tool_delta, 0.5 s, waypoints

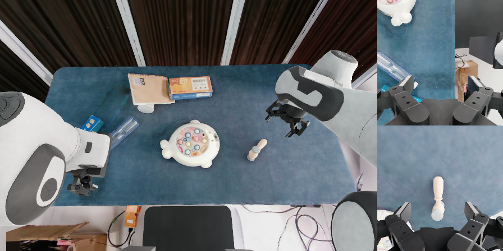R 336 723 320, -19 97 -18, 71 0 -70, 85. L -256 553 122, -1 100 -2, -4 -2 -100, 85. Camera 868, -1 91 42, 100 1 0

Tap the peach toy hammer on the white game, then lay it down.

R497501499500500500499
